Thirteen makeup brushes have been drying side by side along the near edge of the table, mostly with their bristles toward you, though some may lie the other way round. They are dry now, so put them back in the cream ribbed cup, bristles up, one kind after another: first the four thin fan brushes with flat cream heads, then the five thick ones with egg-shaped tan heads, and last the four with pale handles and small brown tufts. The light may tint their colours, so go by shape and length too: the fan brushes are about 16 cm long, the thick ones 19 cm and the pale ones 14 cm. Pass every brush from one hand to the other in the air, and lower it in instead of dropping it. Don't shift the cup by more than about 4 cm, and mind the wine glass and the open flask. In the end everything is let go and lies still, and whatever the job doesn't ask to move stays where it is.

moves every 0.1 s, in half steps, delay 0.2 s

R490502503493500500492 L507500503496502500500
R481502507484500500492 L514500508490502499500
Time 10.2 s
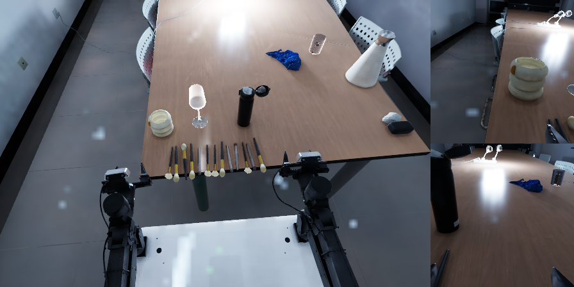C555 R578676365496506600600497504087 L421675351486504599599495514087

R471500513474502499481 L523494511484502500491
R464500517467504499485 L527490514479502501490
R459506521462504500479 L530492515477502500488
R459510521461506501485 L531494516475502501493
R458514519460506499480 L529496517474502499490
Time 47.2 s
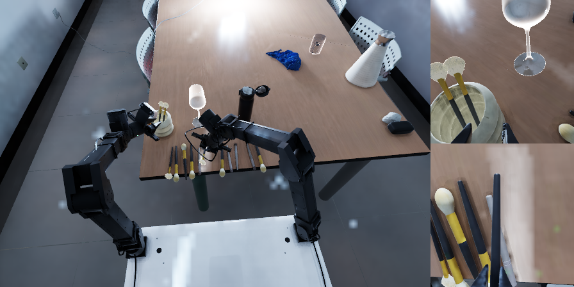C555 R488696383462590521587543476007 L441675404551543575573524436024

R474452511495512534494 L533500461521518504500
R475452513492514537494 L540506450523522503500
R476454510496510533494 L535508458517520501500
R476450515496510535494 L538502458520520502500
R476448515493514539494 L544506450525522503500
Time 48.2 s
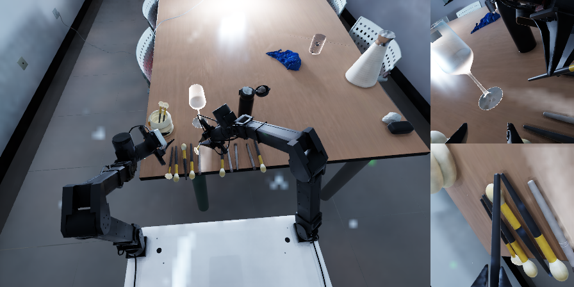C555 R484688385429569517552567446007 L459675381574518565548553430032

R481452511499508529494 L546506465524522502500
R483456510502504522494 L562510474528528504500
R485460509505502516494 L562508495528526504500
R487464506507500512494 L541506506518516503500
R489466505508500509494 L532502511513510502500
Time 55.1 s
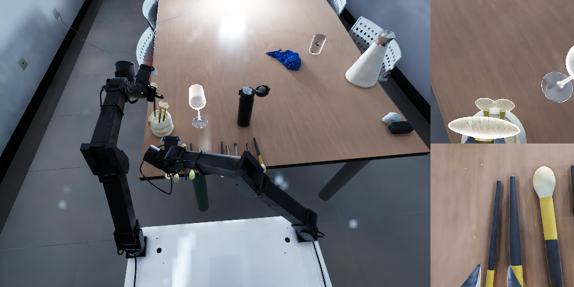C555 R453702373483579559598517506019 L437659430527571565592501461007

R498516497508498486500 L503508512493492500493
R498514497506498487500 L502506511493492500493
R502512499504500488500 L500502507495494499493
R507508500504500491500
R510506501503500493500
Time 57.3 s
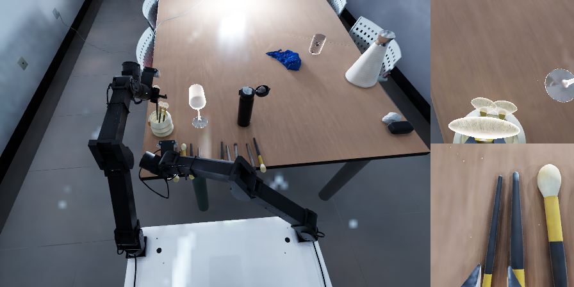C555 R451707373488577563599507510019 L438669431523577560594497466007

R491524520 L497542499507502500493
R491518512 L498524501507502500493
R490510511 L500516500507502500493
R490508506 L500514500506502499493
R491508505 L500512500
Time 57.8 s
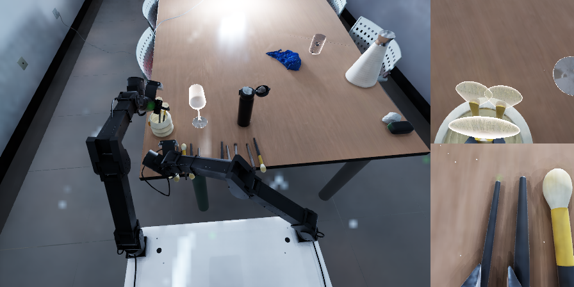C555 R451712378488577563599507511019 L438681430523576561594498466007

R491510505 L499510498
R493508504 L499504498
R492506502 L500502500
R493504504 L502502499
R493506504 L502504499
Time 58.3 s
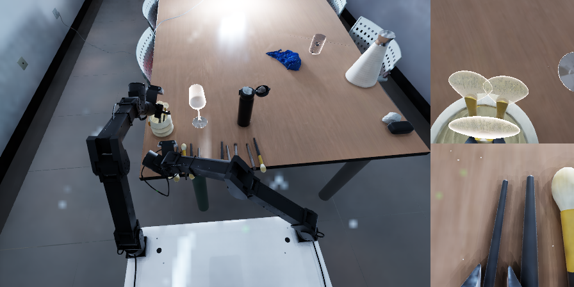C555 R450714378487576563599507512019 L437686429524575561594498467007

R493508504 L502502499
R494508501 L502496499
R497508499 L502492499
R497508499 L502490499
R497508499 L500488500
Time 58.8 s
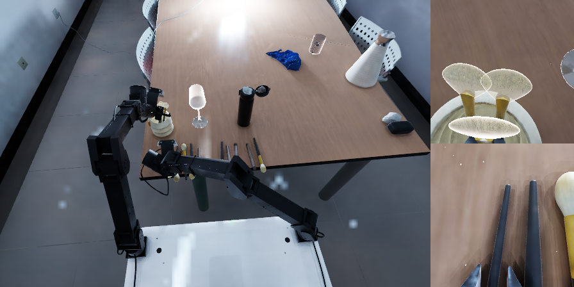C555 R450714379487576564599508512019 L437689429524575561594498467007

R498508497 L502490499
R498508497 L500492500
R498506497
R500506496
R500506496
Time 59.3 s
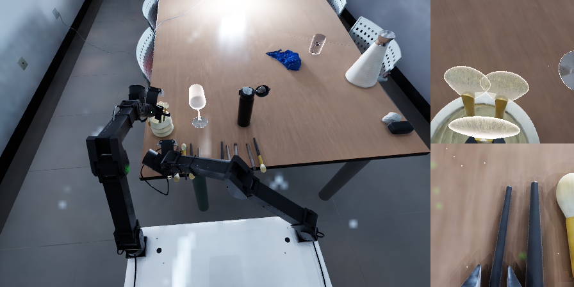C555 R449714380486576563599509512019 L438687429524574562594498466007

R501506497
R501506497
R501504497499500498482 L500500500501500502518
R501504497499500498482 L500500500500500500518
R501504497499500498493 L500500500500500500513
R503504498499500498494
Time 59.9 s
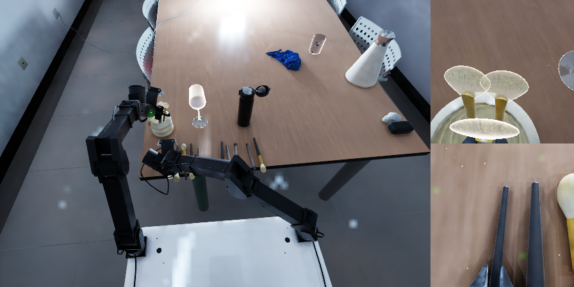C555 R449714380485577563599509512007 L437687429524574562594498465022

R503504498499500498494
R503504498499500498494
R503504498
R503488498498502504494
R506470499495504508494
R514444501488510519494 L498490489505504501500
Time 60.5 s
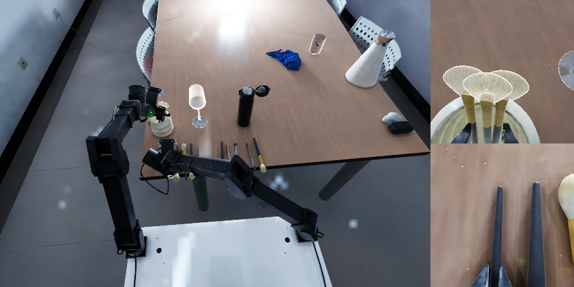C555 R449714380485577563599510512007 L437687429524574562594498465024

R521420504483516529494 L496480482511510503500
R524408513483520538494 L496464467523518503500
R527406521488522542494 L498458454530526503500
R527420521488522542494 L507458449534530503500
R526426519488522542494 L514462449535532504500
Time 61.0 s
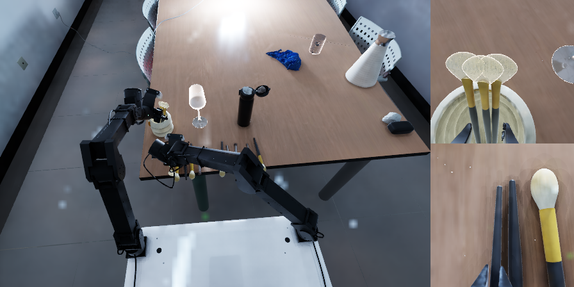C555 R456704379477583551596527499007 L437682422530568567590503457024

R526428519487522543494 L523472446535532504500
R527430521487522543494 L527478444535530504500
R527432521489522544494 L532482441535530504500
R529436520488522542494 L535484441535530504500
R531438523488522542494 L538488439535532504505
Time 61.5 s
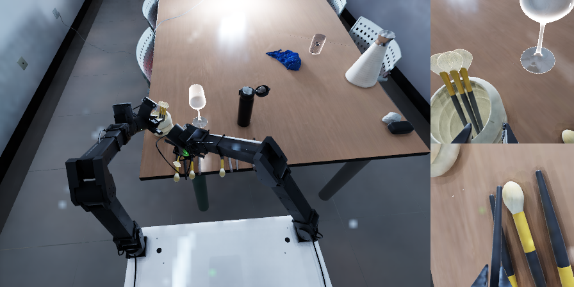C555 R464696381464583543585548479007 L440676409544551574579516441024

R531440523488520542494 L542494439535530504505
R532440522489520544494 L546498437533530504505
R531442523489520544494 L547498439533530504500
R514450519495516531494 L531496462523520503500
R517450520494516529494 L533498461524520502500
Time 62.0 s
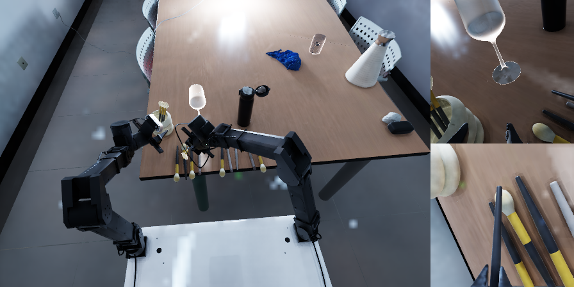C555 R475690384446576537562565456007 L450675392561532572563536431030

R528450518492518533494 L540502450527524502500
R528450518493516535494 L551504441533530504500
R525450525496516533494 L553500444535530504500
R509460518501510521494 L554500451535530504500
R497464511506506513494 L553500456533530504500
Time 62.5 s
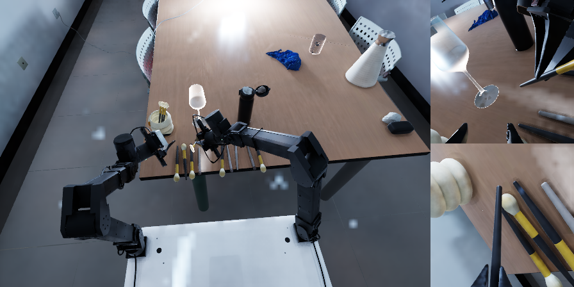C555 R482686387437569536542569442007 L460675380574518565548552430030

R494468509509504506494 L559500478533530504500
R495468510509502506494 L561504496530526503500
R495468510509502506494 L540502504520516502500
R497468511509502506494 L532498511515510502500
R497474511508502505494 L533500515512510500500
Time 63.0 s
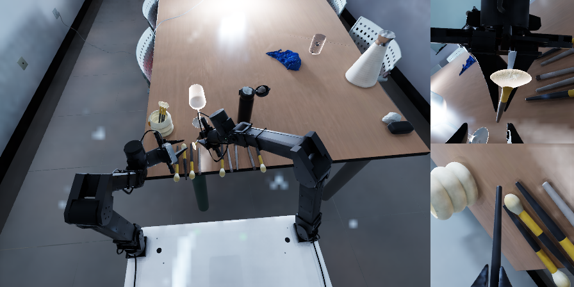C555 R482685387435567536540570440007 L472675375586507551533568434030

R498484508505502501494 L533506515510508501500
R500494504 L524504513507506500500
L518504510
L515506509503502501500
L513506511
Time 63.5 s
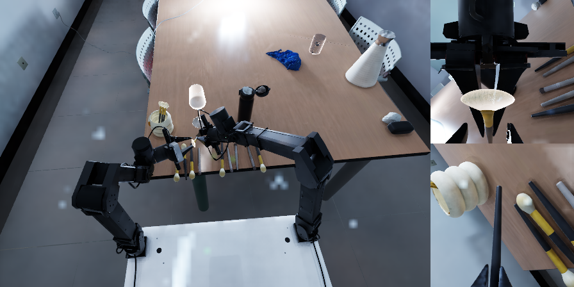C555 R482682388434565538538573442007 L479675378589503545528574439030

L513506511501500502500
L513506511501500502500
L513508511
L508510509
L503510505
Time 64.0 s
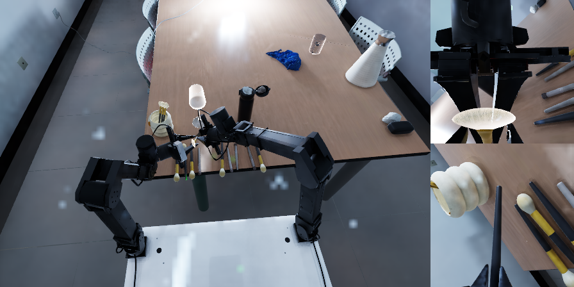C555 R482681388434565539538573443007 L482674379590503543526576440030

L500508504
L499508503
L499508503
L499508503
L499508503
L499504503
L500502500
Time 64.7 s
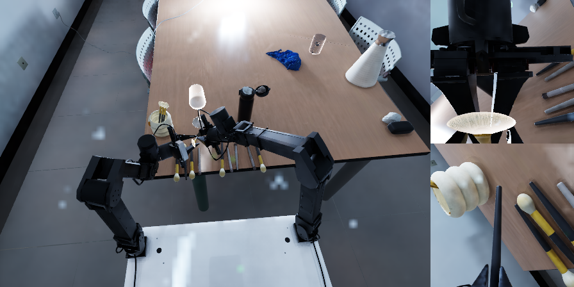C555 R482681388434565539538573443007 L482675380590503544526576440030

hold
hold
L500500500502502499470
L500502500502502499470
L502500499502502499483
L501500497500502500493
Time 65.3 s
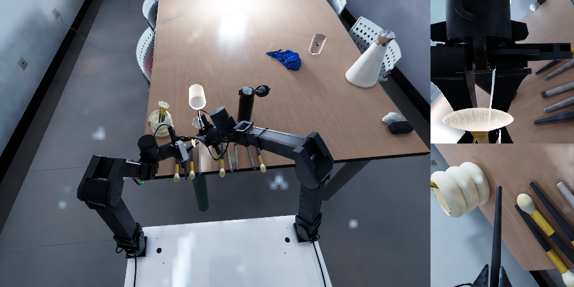C555 R482682388434565539538573443007 L482676380590503544527576440012

L501500497500502500493
L501500497500502500493
R498498501501500502516
R498498501501502502516
R498498501500502500513
R502504499
R501504497
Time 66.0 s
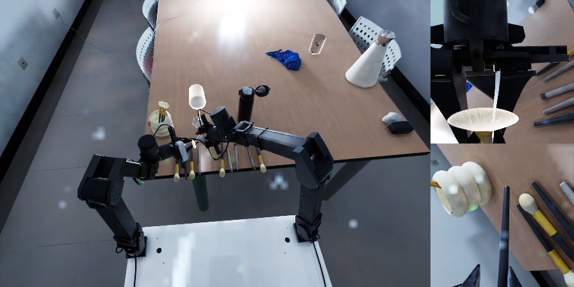C555 R481681389434564539537573443021 L483676380591503542526576440008

hold
hold
R510498497501496495500 L489492502493492500493
R517494494503492489500 L478484499487488498493
R534494491506484480500 L461474505477480497493
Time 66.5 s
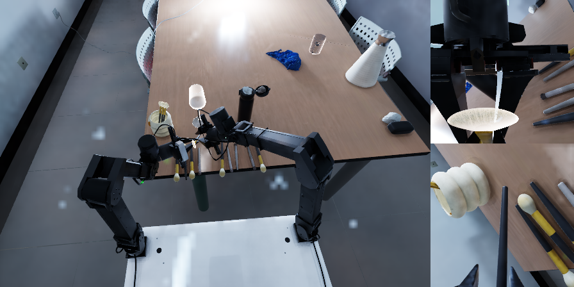C555 R482681388435565539538572443022 L482675380590504543526575439008

R547496488509480473500 L448470511470474497493
R558506488512478469500 L444470520465470496493
R560514487511476468500 L444472527465470496493
R565520491511476468500 L443476537464470494493
R569524491510478466500 L442476540464470494493
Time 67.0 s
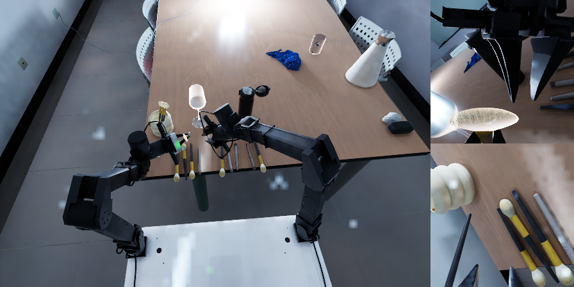C555 R490680386441573535556568452022 L473668382581511557538563433008

R570526492511478468500 L444478546465470496493
R570526492511478468500 L445476548465470496493
R545520494507484477500 L465488531477480497493
R544520495505484478500 L466492532476482496493
R553524496507482477500 L459488544472478496493
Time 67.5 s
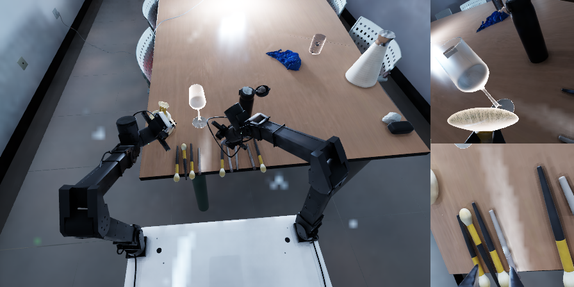C555 R506684385455583533578555468022 L459662393566526571557544431008

R544520495505486481500 L462486537479482496493
R548520499506486480500 L465490538477482497493
R555524497509484476500 L461490547475478497493
R545522494506486480500 L466488540480480498493
R549522496505486478505 L464492541477480497493
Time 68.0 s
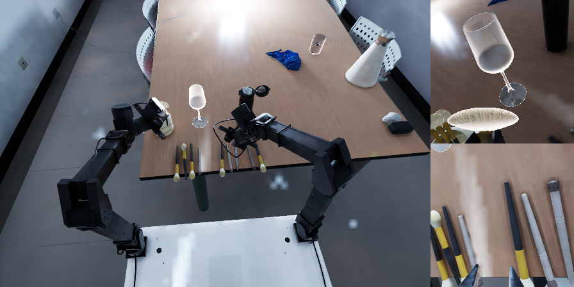C555 R516688384464587533588544481022 L451659403556538574568531433008

R558526495506482475505 L460490550472478496493
R547522497505486481500 L466492537479482496493
R549524496505484478500 L471496537476480496493
R559526497508482474500 L467494550472476496493
R569532498510480470500 L462496561469470495493
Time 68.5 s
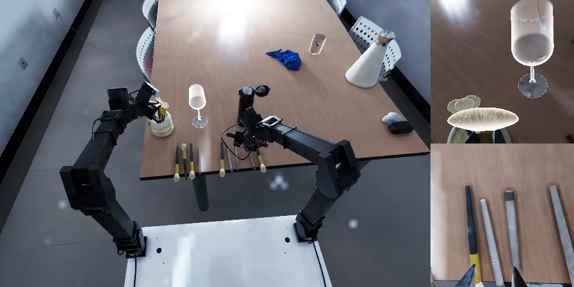C555 R527693384474590534595530491026 L443657413545550574578519440008

R568530501511480472500 L467504553466470495493
R545520501507486481500 L479508531476480496493
R536516501505488485500 L489510523479484496493
R536516501505488485500 L492508526482484497493
R537518499504488484500 L493508527485484498493
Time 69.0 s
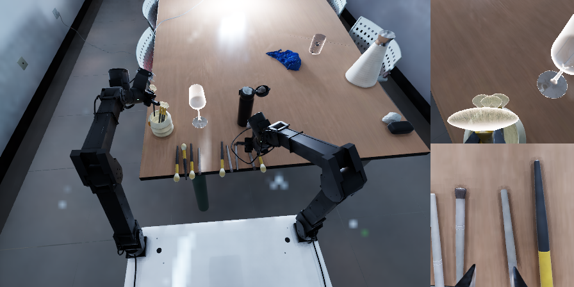C555 R539698384485592537599515504026 L437657424533563570588507452008

R531514500503490486500 L495510522485488498493
R519510500504494491500 L497504514490492499493
R517510501502494492500 L498506508492492498493
R516510500502494492500 L501506509495492499493
R518510499500496493500 L503506512495492499493
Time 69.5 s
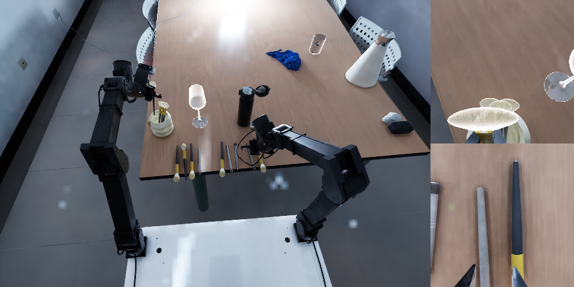C555 R545700384491591539599505511026 L435659430527571565592501461008

R518510499500496493500 L503506512493494500493
R519510500503496493500 L502506511492494498493
R516510500501496495500 L500506507495494499493
R511506498 L499504503
R504504500
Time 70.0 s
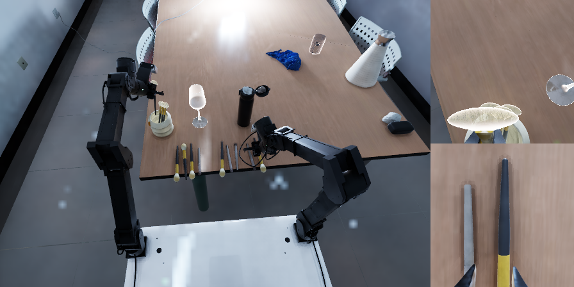C555 R548702384493591540599501514026 L436660433524574563594499465008

R503504498 L501496502
R503504498 L501496502
R503504498 L501496502
R502504499
hold
hold
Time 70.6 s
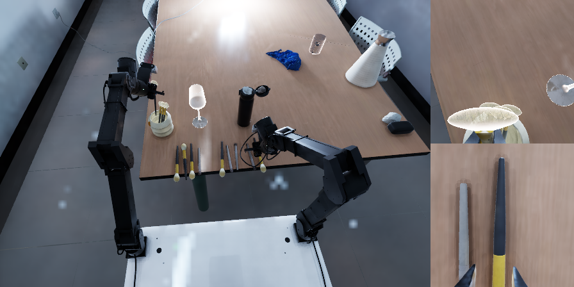C555 R549702384494591540599500515026 L436661433524574563594499466008

R500508504 L499514498
R501516509 L498530497
R501526513 L494550494
R499532517 L495552496
R497532518 L496550498
R497528514 L495544499
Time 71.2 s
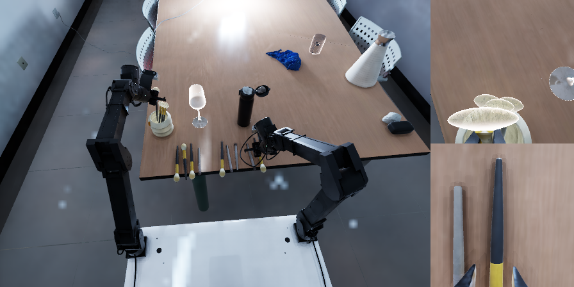C555 R550706386495591540599499515026 L436672431524576561594498466008

R496520509 L496526500
R495516508 L496516500
R495514508 L497514499
R497512507 L499514498
R498510504 L499510498
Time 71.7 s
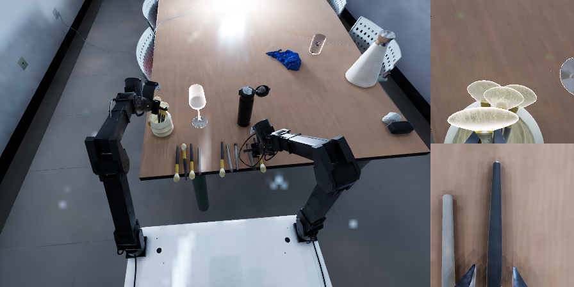C555 R549711388495591540599499515026 L435682430523575562594498467008

R497508502 L501504497
R497508502 L499502498
R497510502 L500504500
R497510502 L499504498
R497508502 L501506497
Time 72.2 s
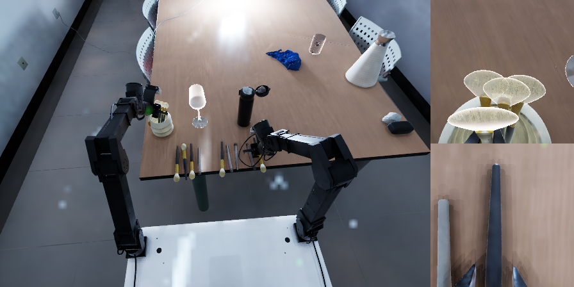C555 R549713389495591541599499514026 L435686430523575562594499467008

R498506501
L502492499
L503488501
R496502498 L502490499
R496502498 L502490499
